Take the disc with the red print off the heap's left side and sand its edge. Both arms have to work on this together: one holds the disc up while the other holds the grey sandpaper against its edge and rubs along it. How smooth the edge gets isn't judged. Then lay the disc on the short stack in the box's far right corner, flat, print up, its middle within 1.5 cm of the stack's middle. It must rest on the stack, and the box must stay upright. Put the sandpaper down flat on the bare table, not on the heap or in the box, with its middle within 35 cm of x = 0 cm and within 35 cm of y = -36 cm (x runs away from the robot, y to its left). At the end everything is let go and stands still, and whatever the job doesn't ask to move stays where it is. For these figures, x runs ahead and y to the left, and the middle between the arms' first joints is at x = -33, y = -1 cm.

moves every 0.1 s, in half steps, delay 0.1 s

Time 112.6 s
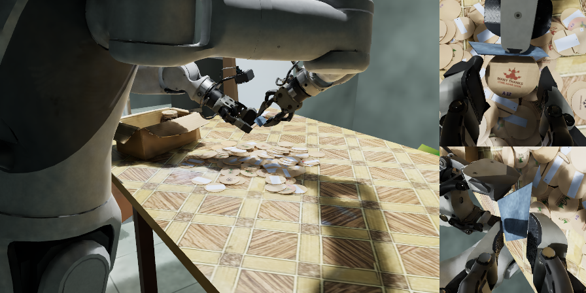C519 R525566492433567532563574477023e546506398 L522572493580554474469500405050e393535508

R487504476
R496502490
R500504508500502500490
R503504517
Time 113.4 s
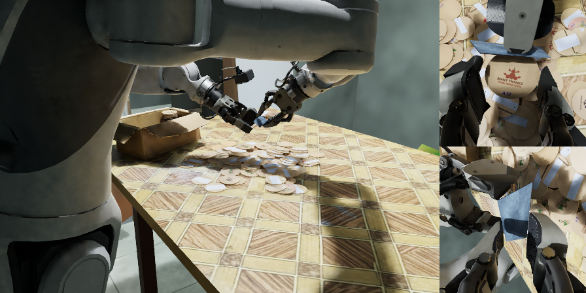C519 R525567492434567535563574478023e546506395 L522572493580554474469500405050e393535508

R487502476500502500490
R496500490500502500490
R503500506501502499490
R507500516
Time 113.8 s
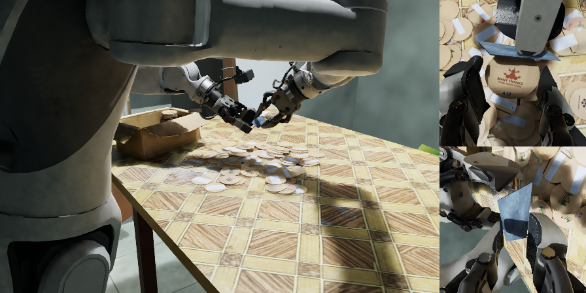C519 R524566489435566537563574478023e547505392 L522572493580553473468500405050e393535508

R509500520503502500490
R503498506
R493502490503502500490
R487504482
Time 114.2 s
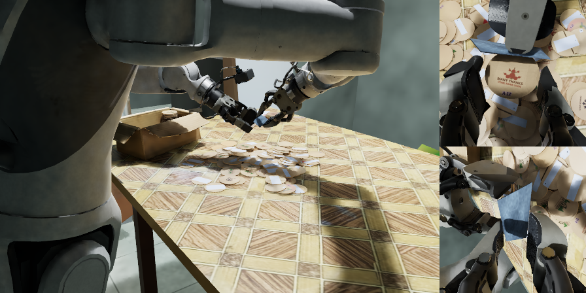C519 R525566491436566539563574478023e547505392 L522572493580553473468500405050e393535508

R487504476500502500490
R496504490500504500490
R504502507
R509500517
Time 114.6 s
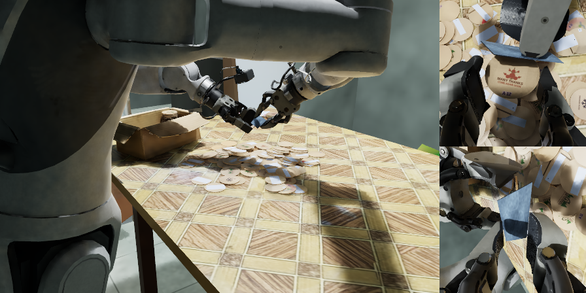C519 R524566489437566541563574478023e548505389 L522572493580553473468500405050e393535508

R509500520503502500490
R500500506
R493502490503504500490
R489504480
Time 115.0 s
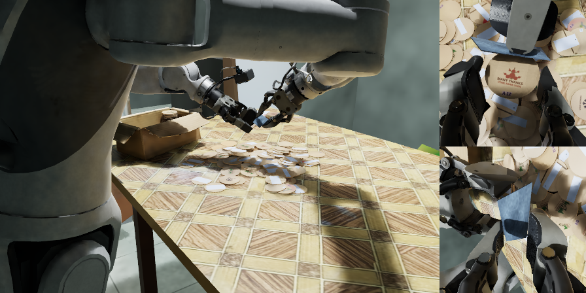C519 R525566491438566543563574478023e548506389 L522572493580553473468500405050e393535508

R487504476
R497502492500502500490
R506502506
R510500516501504499490
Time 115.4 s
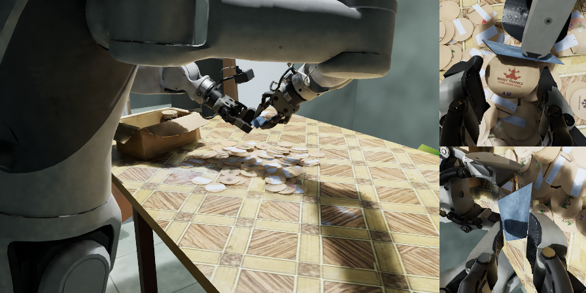C519 R524566489438565543563575478023e548505386 L522572493580553473468500405050e393535508

R509500517
R506498514
R500500503
R493502493503502500490
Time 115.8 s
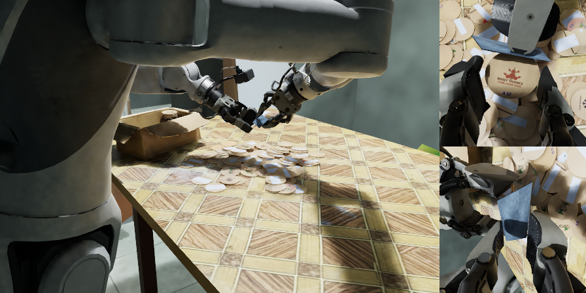C519 R525566491439566545563574477023e548506387 L522572493580553474469500405050e393535508

R491502489
R493502490
R497502494
R499502496
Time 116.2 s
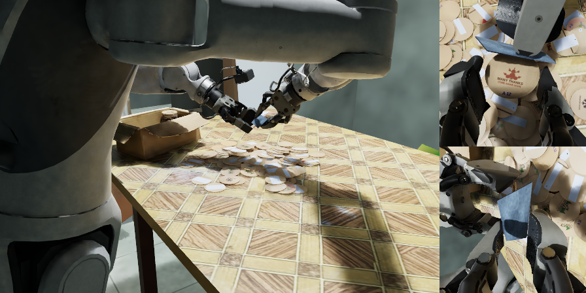C519 R524566490439565546563574478023e548506385 L522572493580553473468500405050e393535508

hold
R500500500
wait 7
R514486489 L494498506500494506490
R530470476 L489496511499488513490
R539478455496502490490 L483494517496484518490
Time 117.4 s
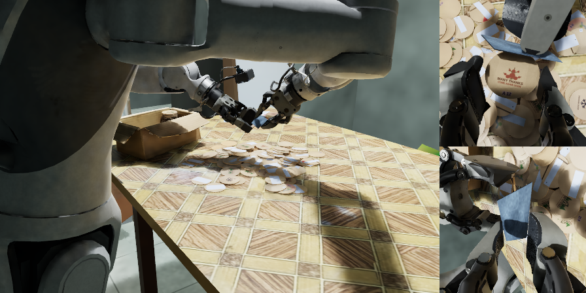C519 R526565487439565545563574477023e548505383 L521572493579557476472498404050e393535508

R537496440490500482490 L479492524494480520490
R528506441489500483490 L482492521494484517490
R524512442489500483490 L482492521496484518490
R521520436486500480490 L480494526496480521490
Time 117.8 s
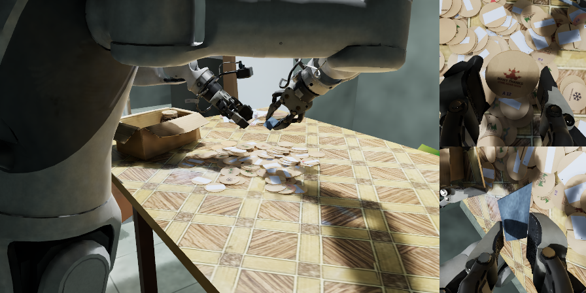C519 R532566476447576539571564472023e549502376 L517571497573566483486491401050e393533509

R517520443487500482490 L483492520494484517490
R518520442487500482490 L483492517494484517490
R520524435484500479490 L482492521494480520490
R515522442486500480490 L486490517496484518490
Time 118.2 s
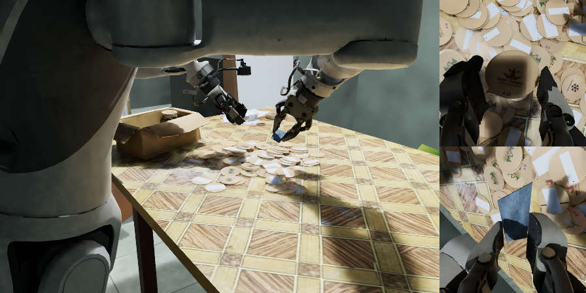C519 R535571466457585531579552466023e549500370 L514570501566574489499486401050e395531510

R514520443487500482490e496504465 L485490518496484518490
R517522438486498480490e493506462 L482492521494480520490
R514522443489500483490 L483492520494482517490
R514524443487500482490 L485492518494482517490
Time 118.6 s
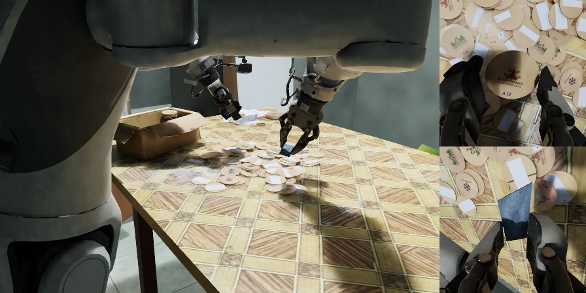C519 R539576453471593521586535462023e547500363 L510568505556583494515483403050e398528512

R517526435484500479490 L482494521494480520490
R515522442487500482490 L485492518496484518490
R514522443487500482490 L483492520496484518490
R517526438486500480490 L480494520494480520490e516456516
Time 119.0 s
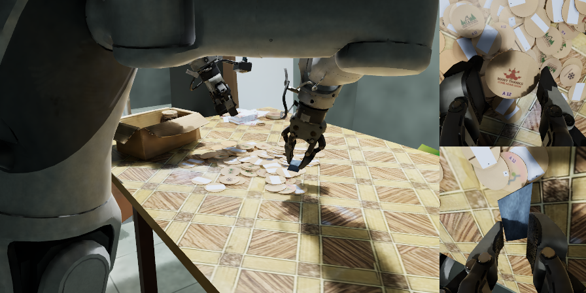C519 R542582441485598511589518459023e546500357 L506566508545589497530482406050e401523513

R513522442486500483490 L483496520496482518490e513452516
R510532448489500486490 L482494527499482518490
R510544450490498487490 L477496526496480518490
R507550450490500487490 L480494520494480517490
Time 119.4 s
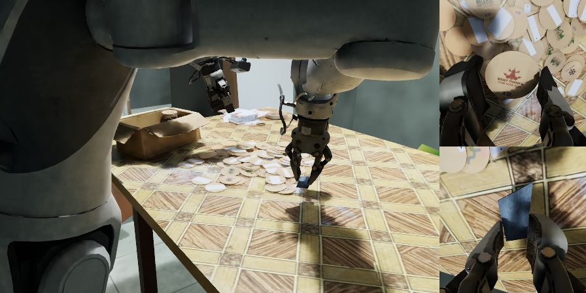C519 R545587431496600503591505459023e545501354 L503565511535594499543483411050e404517515

R500550463494500494490 L476494524494476520490e513450510
R494550477 L473494530494470523490e514440511
R499534487 L469492540497468523490
R501518493 L468492538496466521490
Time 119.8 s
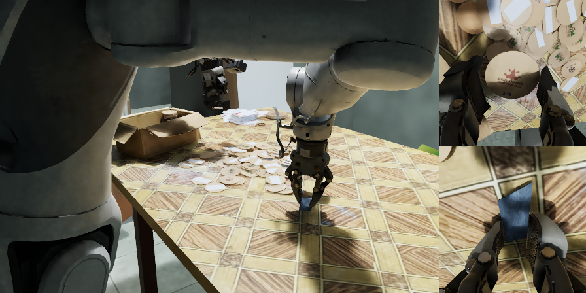C519 R545598425499600499591500459023e545502353 L498563517519598499564487424050e407508516

R501508501 L469494531496464518490
R500506500 L470494533497464517490e507456504
L468496533499464516490e503454506
R500502500 L466494540501462516490
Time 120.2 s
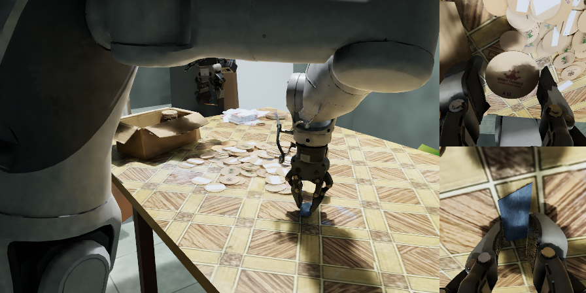C519 R545599425499600499591500459023e545503353 L492562521508600499582493443050e409502516

L466498543497466514490
L479500524501476507490
L479498524506472506490e511350483
L472500523506462506490e518314467
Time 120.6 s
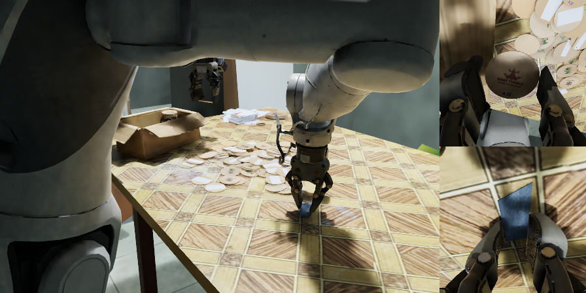C519 R545599425499600499591500459023e545503353 L489562525503600497590496456050e410493516

L452496548513444510490e524302453
L437496575517428511490e521316445
L427494594520418508490e518336442
L423492604524412507490e513358442
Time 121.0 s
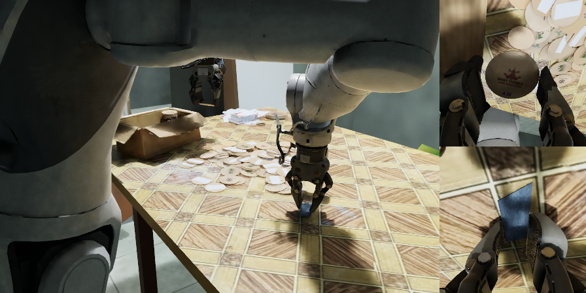C519 R545599425499600499591500459023e545503353 L488563523501600497595498468049e412477513

L420490606527410504490e505382449
L421490602528412503490e497406458
L423492592527418501490e494426466
L428494578524426501490e498440467
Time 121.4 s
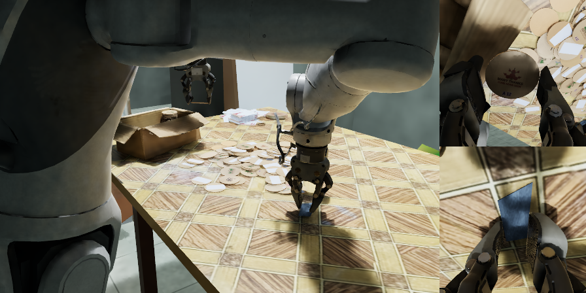C519 R545599425499600499591500459023e545503353 L481563533501600507600499506049e413463507

L435498562521436501490e506452469
L449500548518446501490
L462500535513462501490
L480500520508478500490
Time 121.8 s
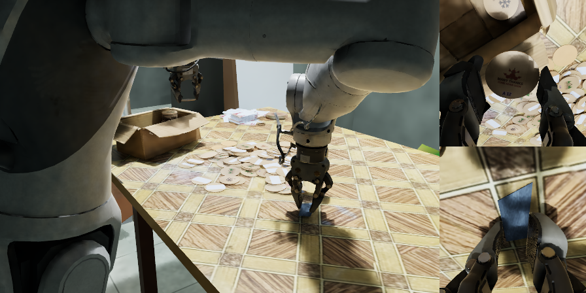C519 R545599425499600499591500459023e545503353 L471563543496598518590496543049e414456502

L483500517507482499490e513488482
L486500514507482499490e515488482
L482500518507482501490
L486500514506484500490
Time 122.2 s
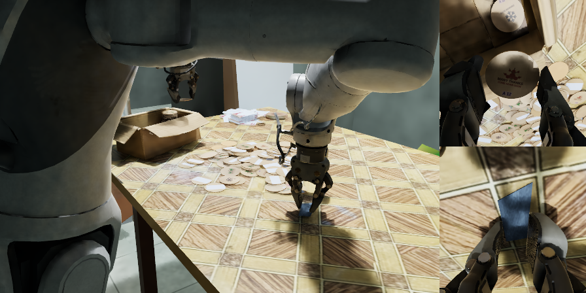C519 R545599425499600499591500459023e545503353 L469564545494598521584494554049e416454500

L492500511504490499490
L490500510504490499490
L487500513504486499490
L489500511504488501490
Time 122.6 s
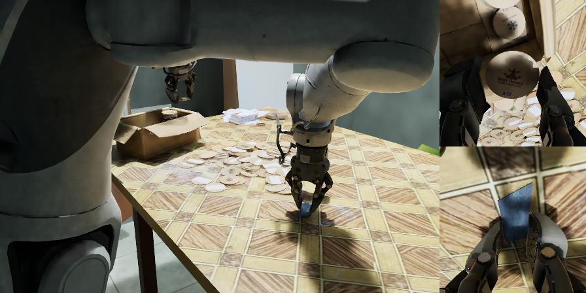C519 R545599425499600499591500459023e545503353 L467564547493597523579491561049e417454499

L494500509503494500490
L500500506e490504510
L499500504e489504511
hold
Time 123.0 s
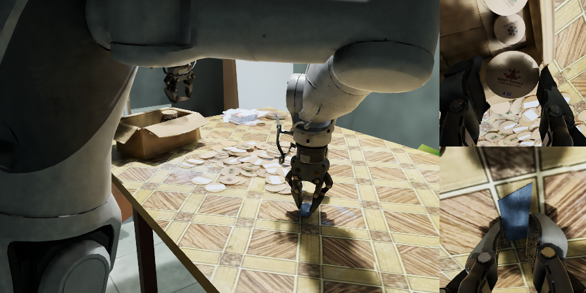C519 R545599425499600499591500459023e545503353 L466564548493597524577490563049e416454499

hold
hold
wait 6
R500500500500500500523 L496514504497500500490
R500500500500500500523 L494528509496500499490
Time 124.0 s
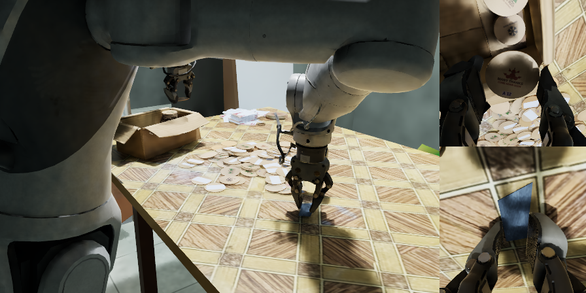C519 R545599425499600499591500459025e545503353 L466565548493597524577491563049e416455501

R501500501500500500520 L490550510492498497490
R500500500500500500505 L489562514492498497490
R500480500 L489570511493498499490e489556540
R500460500 L493570507e490558538
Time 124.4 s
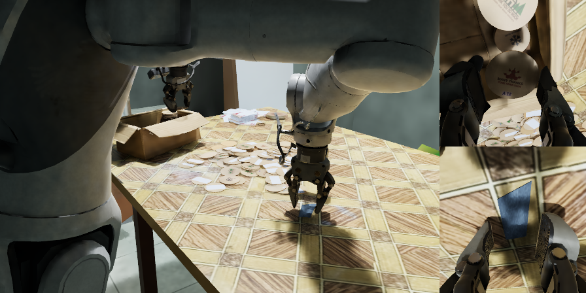C519 R545598424499600499591500459045e544502352 L464575551493598519577493563049e415462505

R503438506 L499568501
R504426507 L500562500
R504438507 L500546500
R506446508 L501530499
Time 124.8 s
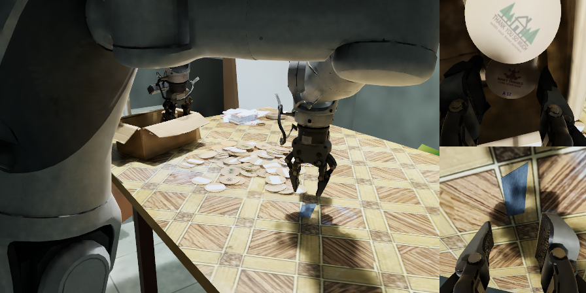C519 R545588425499600499591500459045e544501350 L464586551494598518576493564049e415470510

R504452507 L501520501e493522513
R506454508 L501516501e489522514
R503464506 L501514499
R501472504 L501510499
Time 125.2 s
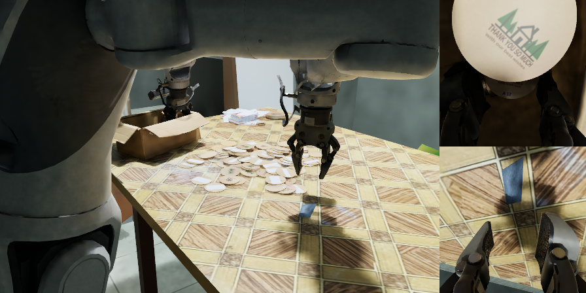C519 R546578426500600499591500459045e543499349 L464591551494598518577493564049e414475511

R500476506 L500506500
R501480504
R501482504
R500482503
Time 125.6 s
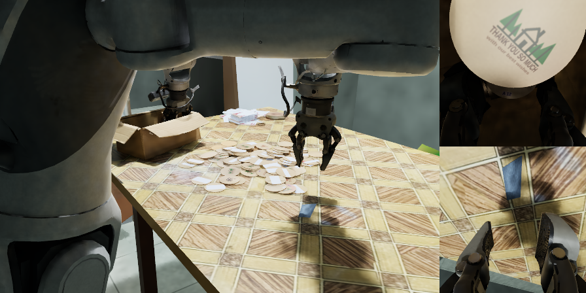C519 R547575426500600499591500459045e543499349 L464591551494598518577493564049e414476512

R500482503 Le490506507
R501482504 Le489508509
R500490503
R500494503
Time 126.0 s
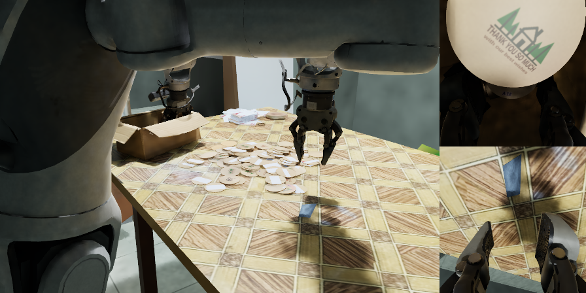C519 R547572427500600499591500459045e543498349 L464591551494598518577493564049e413476513

R499498501
hold
hold
hold
hold
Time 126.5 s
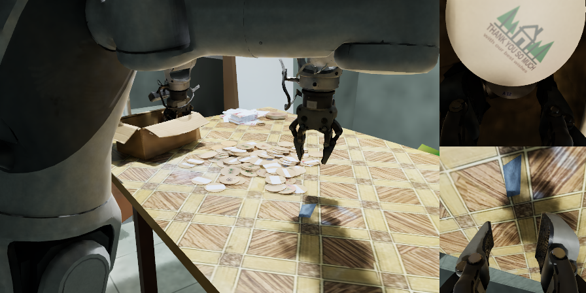C519 R547572427500600499591500459045e543498349 L464591551494598518577493564049e413477513

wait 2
L500502500
L500504500
L500506500
L501508501
L503508500
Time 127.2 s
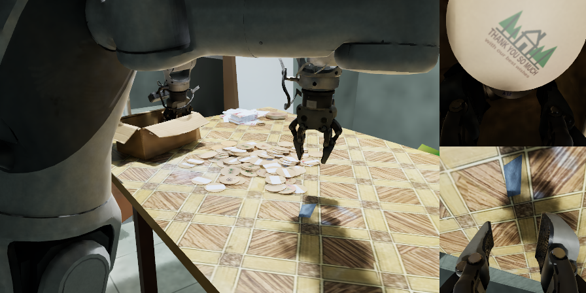C519 R547572427500600499591500459045e543498349 L463592552494598518577493564049e413477513

L501508499
L503506497
L500500500
hold
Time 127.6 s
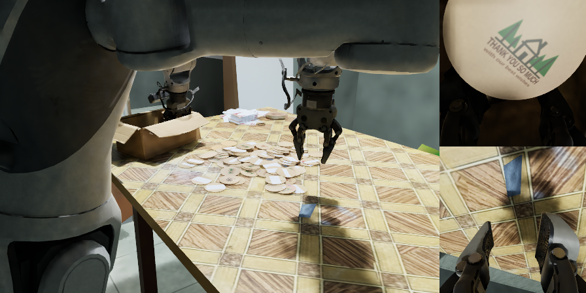C519 R547572427500600499591500459045e543498349 L463593552494598518577493564049e413478513

hold
hold
L501500499500500500514
hold
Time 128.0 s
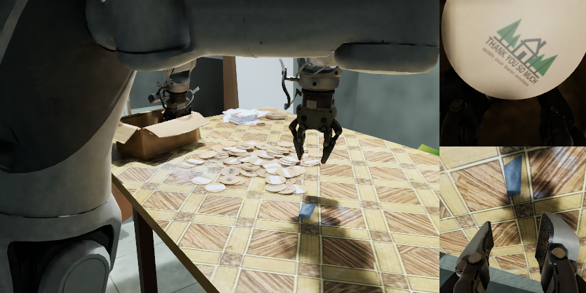C519 R547572427500600499591500459045e543498349 L463593552494598518577493564050e413478513

hold
L500502500500500500493
L500500500500500500491
L500500500500500500494
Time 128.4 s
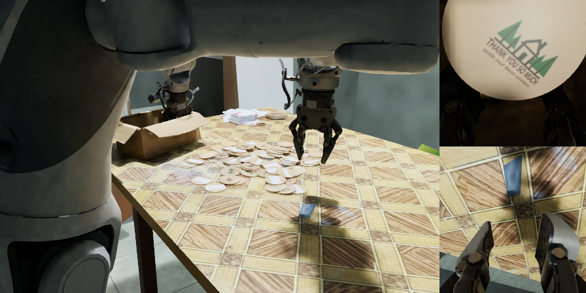C519 R547572427500600499591500459045e543498349 L463593552494598518577493564057e413478513

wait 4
L500496500
L500490500
L500474500
L499462499
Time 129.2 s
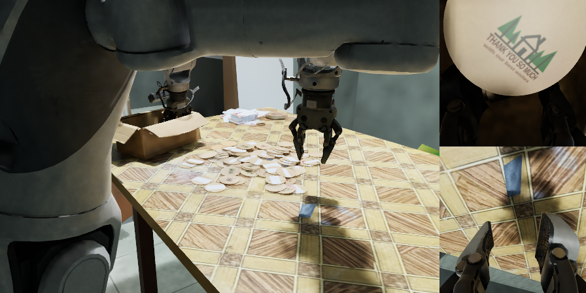C519 R547572427500600499591500459045e543498349 L464591551494598518577493564053e412476513

L499442499
L500428497
L503418497503500500500e469454497
L506418494e470456496
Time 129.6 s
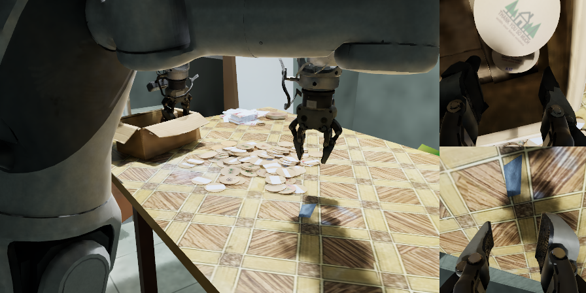C519 R547572427500600499591500459045e543498349 L463579551493598519577493564053e410468511

L511420489506500500500
L513420490508502500500
L513436490507502501500
L510452493504502501500
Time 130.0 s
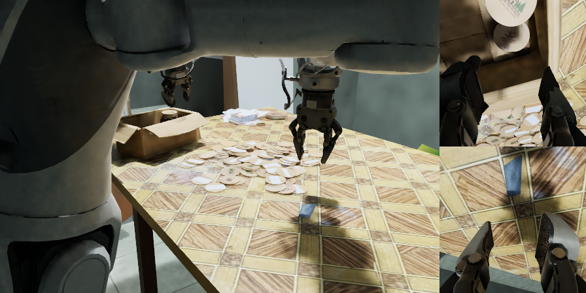C519 R547572427500600499591500459045e543498349 L465564549492597523577491564053e407460509

L506476494
L501490499
hold
hold
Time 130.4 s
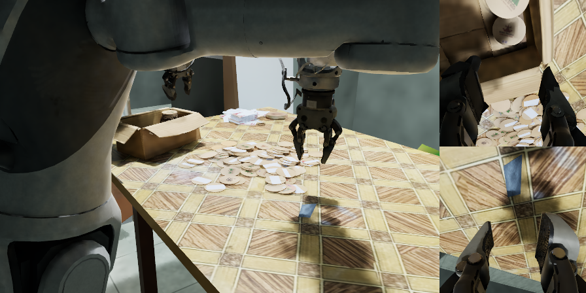C519 R547572427500600499591500459045e543498349 L465561548492597524577491563053e407458507

hold
hold
hold
hold
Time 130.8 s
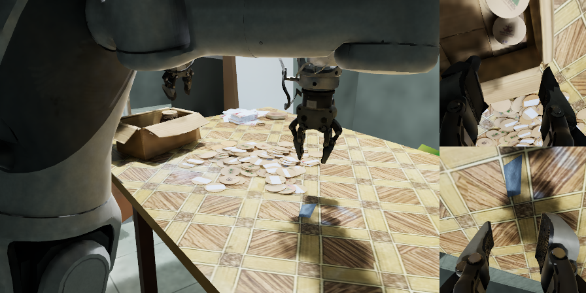C519 R547572427500600499591500459045e543498349 L465561548492597524577491563053e407458507

hold
hold
hold
hold
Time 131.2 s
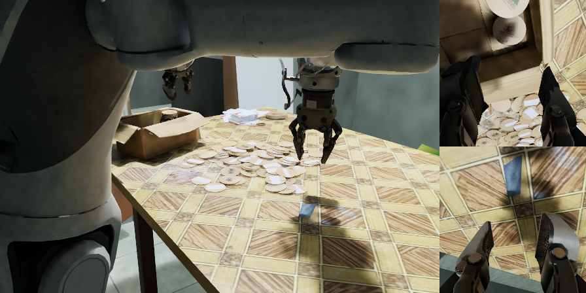C519 R547572427500600499591500459045e543498349 L465561548492597524577491563053e407458507

hold
hold
hold
hold
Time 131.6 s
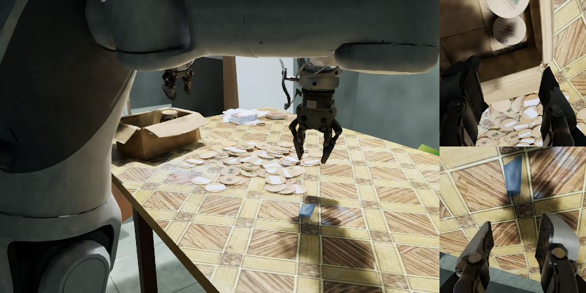C519 R547572427500600499591500459045e543498349 L465561548492597524577491563053e407458507

done
